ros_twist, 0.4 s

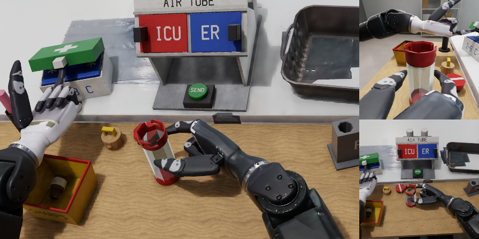R 440 68 54, -21 97 -10, 98 21 -1, 41, tips 8 88 167, 8 148 177, -5 102 119, -25 104 120, -43 106 119. L 540 287 136, 78 16 61, 63 -23 -74, 89, tips -18 70 167, -19 172 172, -2 100 118, 18 103 120, 36 106 119. Camera 18 -210 693, 58 31 -76, 22 -95 -22

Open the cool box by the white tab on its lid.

right_twist: {linear: {x: 0.000, y: 0.000, z: 0.000}, angular: {x: 0.00, y: 0.00, z: 0.00}}
right_gripper: {position: 0.000}
right_thumb: {thumb_x: 0.000, thumb_y: 0.000, thumb_z: 0.000}
right_index: {index_x: 0.000, index_y: 0.000, index_z: 0.000}
right_middle: {middle_x: 0.000, middle_y: 0.000, middle_z: 0.000}
right_ring: {ring_x: 0.000, ring_y: 0.000, ring_z: 0.000}
right_little: {little_x: 0.000, little_y: 0.000, little_z: 0.000}
left_twist: {linear: {x: 0.097, y: 0.025, z: 0.087}, angular: {x: 0.00, y: -0.03, z: -0.02}}
left_gripper: {position: 0.093}
left_thumb: {thumb_x: 0.000, thumb_y: 0.000, thumb_z: 0.000}
left_index: {index_x: 0.000, index_y: 0.000, index_z: 0.000}
left_middle: {middle_x: 0.000, middle_y: 0.000, middle_z: 0.000}
left_ring: {ring_x: 0.000, ring_y: 0.000, ring_z: 0.000}
left_little: {little_x: 0.000, little_y: 0.000, little_z: 0.000}
